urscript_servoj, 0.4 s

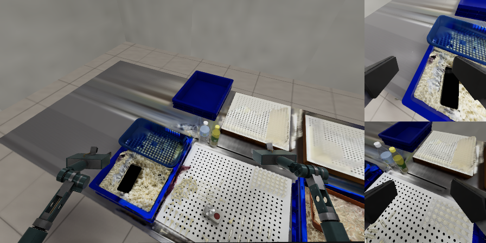R joints -99 78 99 -101 21 46 -9, 605 -409 242, 74 1 -67, 1 -100 -1, 80. L joints -79 -89 103 -102 16 45 -17, 596 407 230, 74 0 -68, -2 -100 -3, 80. Torso joints 392. Base. Camera 106 0 982, 69 -1 -72, -1 -100 0
servoj([-1.7307, 1.3532, 1.7289, -1.7649, 0.3706, 0.8082, -0.1607]) # right
rq_move(0) # right
servoj([-1.3802, -1.5532, 1.8059, -1.7723, 0.2773, 0.7866, -0.2974]) # left
rq_move(0) # left
set_torso([0.392])
set_base([0.000, 0.000, 0.0000])

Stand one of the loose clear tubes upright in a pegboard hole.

set_base([0.019, 0.005, 0.0118])
